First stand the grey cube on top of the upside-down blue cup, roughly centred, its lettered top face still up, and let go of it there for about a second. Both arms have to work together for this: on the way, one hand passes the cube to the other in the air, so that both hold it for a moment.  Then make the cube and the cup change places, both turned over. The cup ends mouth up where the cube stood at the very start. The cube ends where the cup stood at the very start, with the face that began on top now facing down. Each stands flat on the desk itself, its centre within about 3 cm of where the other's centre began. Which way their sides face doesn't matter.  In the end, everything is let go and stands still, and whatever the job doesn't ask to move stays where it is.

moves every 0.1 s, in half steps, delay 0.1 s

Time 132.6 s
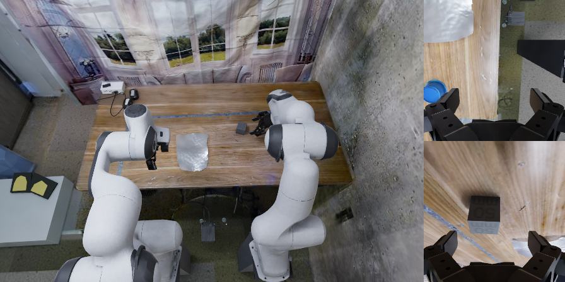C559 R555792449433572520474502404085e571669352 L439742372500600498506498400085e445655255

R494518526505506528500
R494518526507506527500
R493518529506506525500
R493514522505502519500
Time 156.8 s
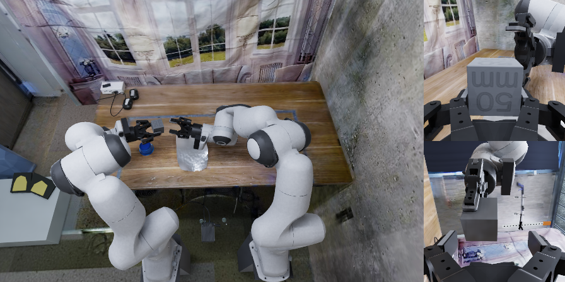C559 R446754425402486513514401504085e555672354 L434761426591517537537501407049e414663330

R469514518 L523490502500504494490
R471514517 L525492502500504494490
R471514515 L527494502499504494490
R471514515 L529498501499504496490
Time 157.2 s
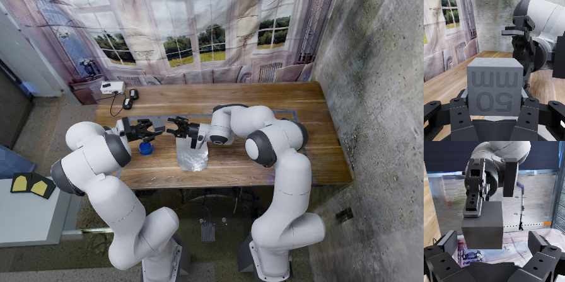C559 R442754426402486513514401503085e553674355 L435760427592515537537501407049e414663330

R471512515 L530500503
R471512515 L530502503
R477512514 L523502502
R483514515 L519502501
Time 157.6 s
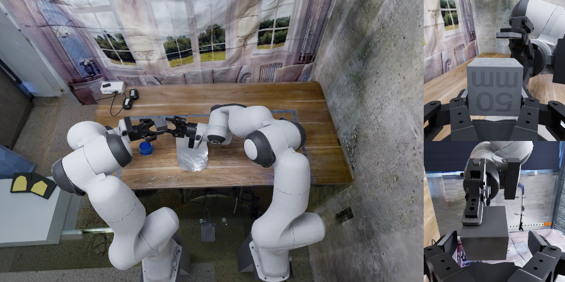C559 R440754426402486513514401503085e552674355 L438760427592514537537501407049e415663331

R487514514 L513502501
R489516515 L510502500
R491514513 L510502500
R491514513 L510502500
R491514513 L510502500
R491514513 L510502500
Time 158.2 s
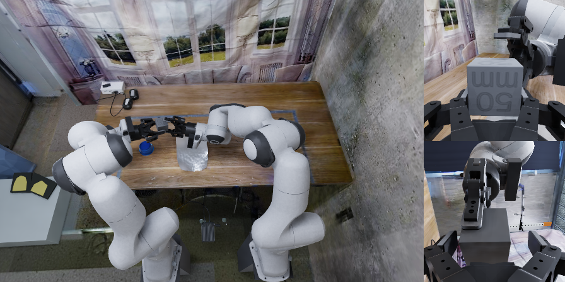C559 R439754426402486513514401503085e552675356 L439760428592514536537501407049e415663331

R491514513 L506500499
R491514513
R490514511
R492512510
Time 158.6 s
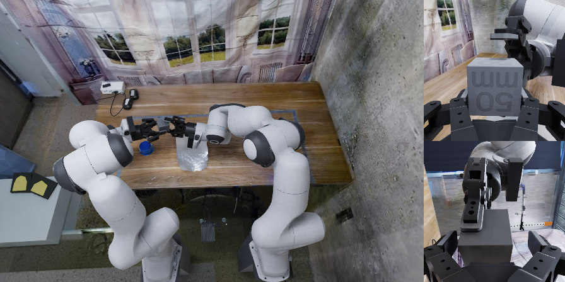C559 R438755427402487513514401504085e552675356 L441761428592514536536501407049e415663331

R496508507 L496500499
R500504506
R500504506
R499502504
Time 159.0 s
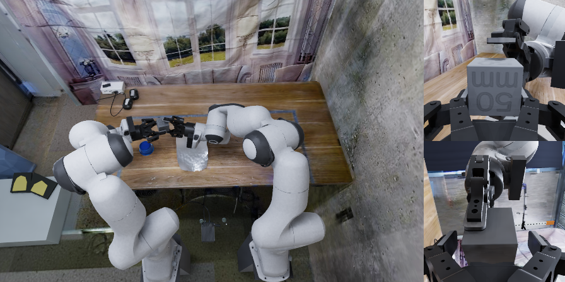C559 R438756427402488514513401505085e551676357 L440761428592514536536501407049e415663331

R501502504
R501502504
R501502504
R501502504
R501502504
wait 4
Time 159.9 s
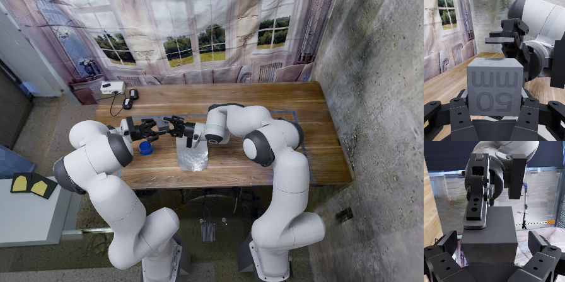C559 R437756428402488514513401505085e552676357 L440761428592514536536500407049e416663331

hold
hold
R498500499500498500460
R498500499500498500460
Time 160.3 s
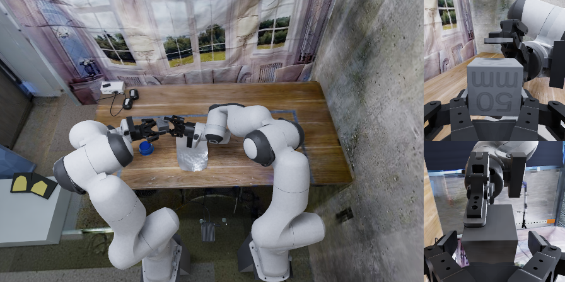C559 R438756428402488515513401505084e552676357 L440761428592514536536500407049e415663331

R500500498500498500460
R500502498500498500460
R501502498500498500460
R501500498500498500460
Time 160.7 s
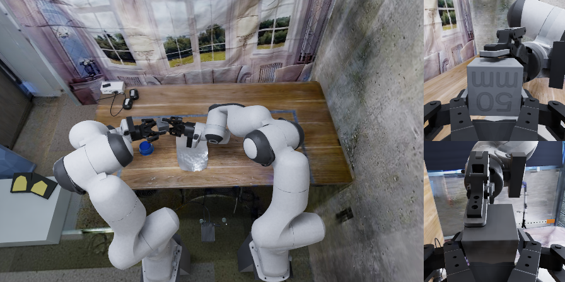C559 R438756428402488515513401506053e552676357 L440760428592514536536500407049e415663331

R499498496502498500460
R499498496502498500460
R499498496502498500460 L502500500500500500536
L502500500500500500536
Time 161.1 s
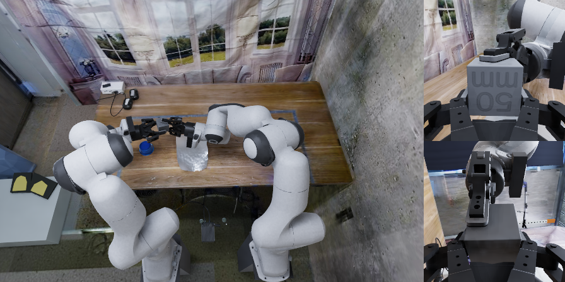C559 R438756428402488515513401506049e552676357 L440760428592514536536500407049e415663331

L502500500500500500536
L500500500500500500529
L500500500500500500521
L500500500500500500513
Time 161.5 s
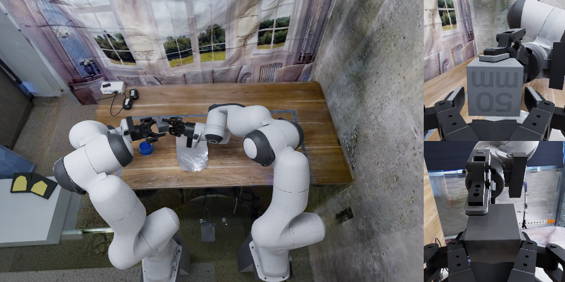C559 R437756428402488514513401505049e552676357 L440760428592514536536500407077e415663331

R523504494505496497490 L475500492499502504500
R546508493509496494490 L452500483498502509500
R554514493519490485490 L439508480495504520500
R553516491527486477490 L435514479493506529500
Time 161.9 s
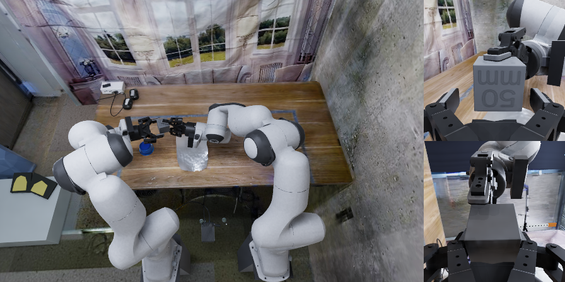C559 R439757428401490512511401503049e553676357 L437761427592516535536500407085e415663331

R546518487534482471490 L442522483493508537500
R535516485539482468490 L450530490492508543500
R526518487541482465490 L460538496491508546500
R518522489540482463490 L464544497491508548500
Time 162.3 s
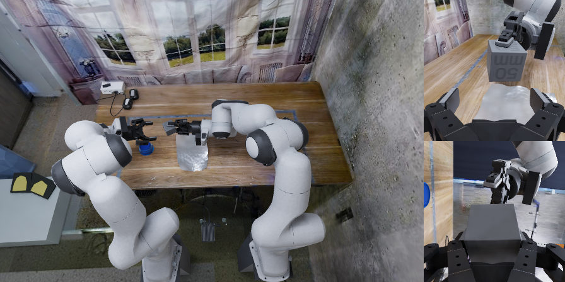C559 R446761427400502502498401488049e554675356 L429765424590531531532502405085e415662330

R514526490542480463490 L467548500491506548500
R512528491542480463490 L467548500491506548500
R511530493543480465490 L465548498491506548500
R511530495541480465490 L465548498491506548500
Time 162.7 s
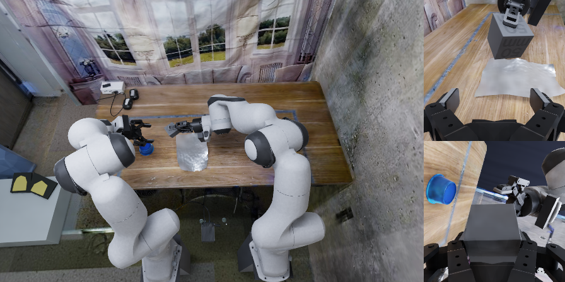C559 R448766426402520494483407468049e552673354 L424772424583550525527504404085e418661330

R511532495541480465490 L463546499491506548500
R509532496541480465490 L463546499491508548500
R509532496541480465490 L463546499493508545500
R509530494541480465490 L461544499493508545500
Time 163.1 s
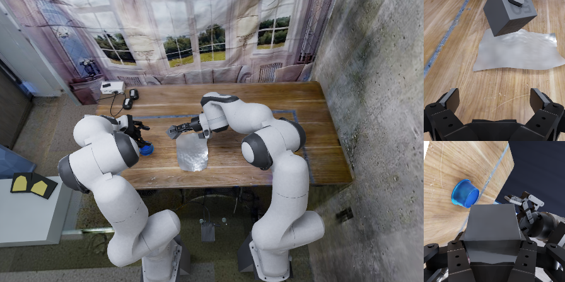C559 R450771426408538489473419448049e550672352 L420780424571568519522505403085e421661331

R509530496541480465490 L461546499493506545500
R511530495543480465490 L459548500493506547500
R513530495541480465490 L463550499493506547500
R513528495539480466490 L467548498493506545500
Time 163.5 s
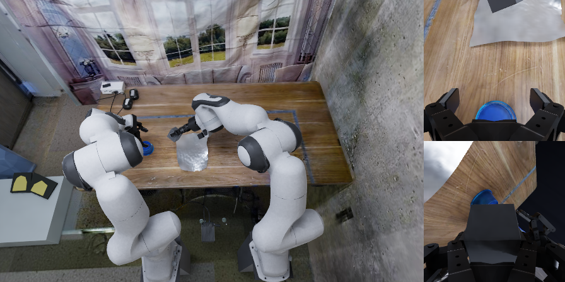C559 R450777426417555489467437430049e546671350 L415787425555582514517505402085e423661333

R511518495529486474490 L474538496496504534500
R513516495531486474490 L479530497496506534500
R515514494532484471490 L478524495495506536500
R517516494537482468490 L476522496494506541500
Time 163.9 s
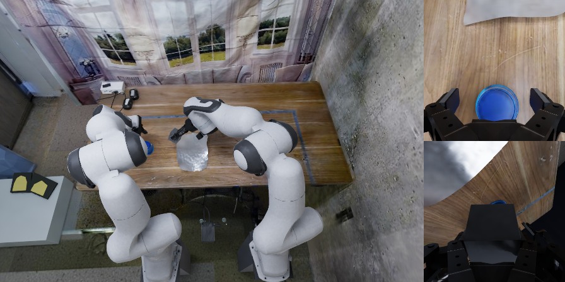C559 R451780426427568493466454418049e542670348 L412792425541591509513504401085e426662334

R517516492539480466490 L481520497495506545500
R517518487539480466490 L483520498495508545500
R521518486538480464490 L485518498495508545500
R525518485538480464490 L483516498495508545500
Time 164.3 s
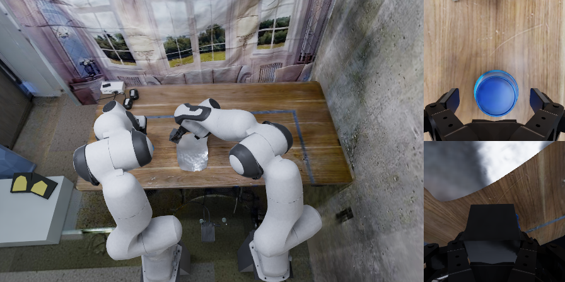C559 R450783427439579500469477408049e538670345 L409795425522598503508501400085e430662336

R527518485538482464490 L481516499497508544500
R525510485526488473490 L485514499499504531500
R523504486514496482490 L490510500502502518500
R526498487506500490490 L492506500502502510500
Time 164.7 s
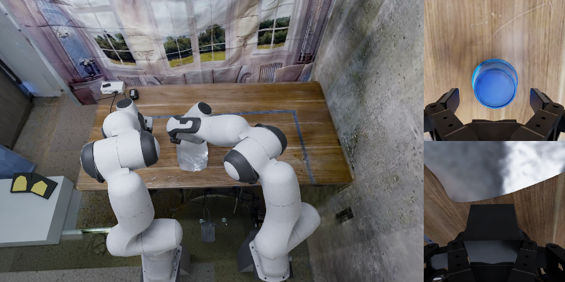C559 R450786427451587509478498403049e534670342 L408797424504600498505498400085e434662337

R529496491500504494490 L489504499504502507500
R527496491501504496490 L489502499503502505500
R524496490 L494502500505500505500
R521498486 L496502501505500505500
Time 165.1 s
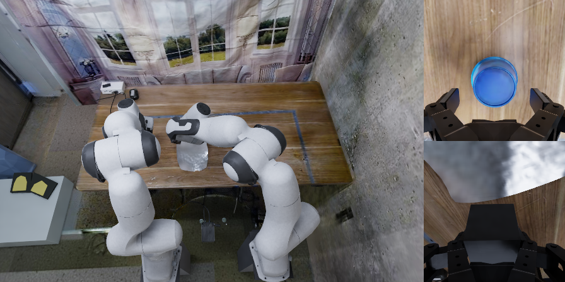C559 R451786427452587510478500402049e534669341 L407797424502600498505498400085e435662337

R521498486 L496502501505502503500
R521498486
R521498486
R521498486
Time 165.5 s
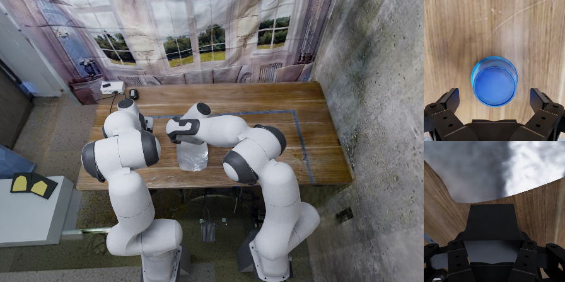C559 R451786427452587511478500402049e534669341 L407797424502600498505498400085e435662337

R517496487
R512496489
R506496492
R501498496
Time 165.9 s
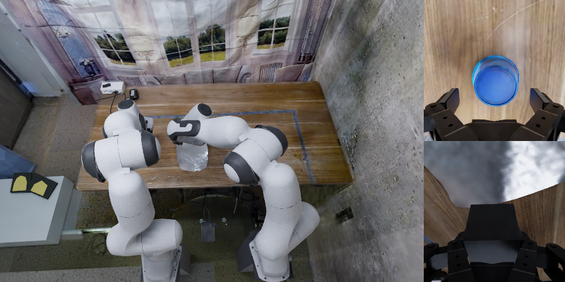C559 R453786426454588511478500403049e534668340 L407798424501600500505500400085e435662337

hold
hold
hold
hold
L502512500
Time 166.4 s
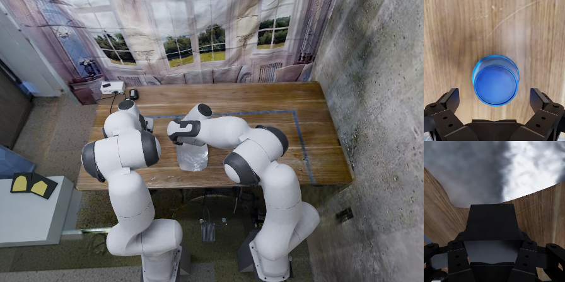C559 R454786425454588511477500403049e534668339 L407798424500600500504500400085e435662337

L501528498
L501544498
L502552500
L503548503
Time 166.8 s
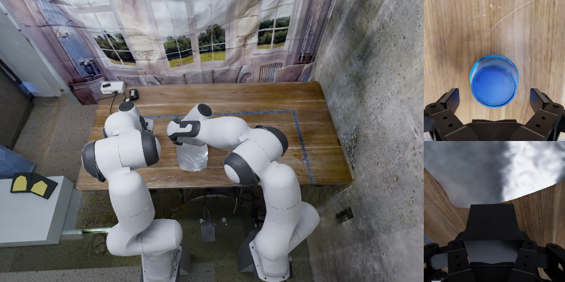C559 R454786425454588511477500403049e534668339 L406800424500600500504500400085e435662338

L501542506
L502534508
L500530510
L500528510
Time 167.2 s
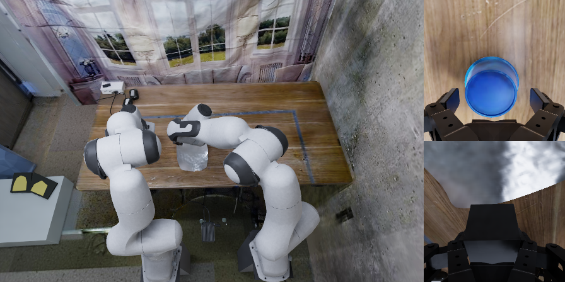C559 R454786425454588511477500403049e534668339 L407805423499600500503500400085e434664341

L500530510
L500530510
L500532510
L500532510
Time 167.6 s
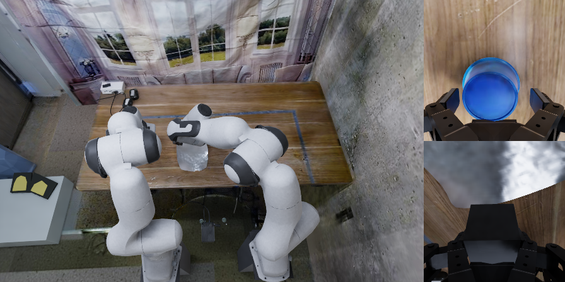C559 R454786425454588511477500403049e534668339 L407807423499600500503500400085e434666342

L501526512
L501520512
L501516514
L501512514
